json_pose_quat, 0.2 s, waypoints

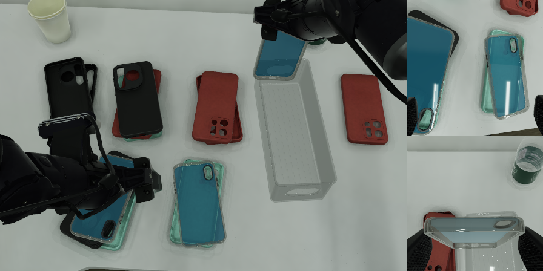R 494 -126 221, 59 14 -80, 10 -99 -10, 74. L 250 106 131, 37 -31 -88, 9 -93 36, 99. Camera 20 -28 691, 50 4 -86, 8 -100 0
{"right": {"position": [0.494, -0.126, 0.221], "rotation": [0.065, -0.947, -0.030, -0.312], "gripper": 0.074}, "left": {"position": [0.250, 0.106, 0.131], "rotation": [0.173, 0.966, 0.077, 0.176], "gripper": 0.099}}

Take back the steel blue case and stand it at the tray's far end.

{"right": {"position": [0.514, -0.140, 0.221], "rotation": [0.030, -0.939, -0.059, -0.338], "gripper": 0.064}, "left": {"position": [0.252, 0.151, 0.123], "rotation": [0.014, 0.987, -0.071, 0.145], "gripper": 0.100}}
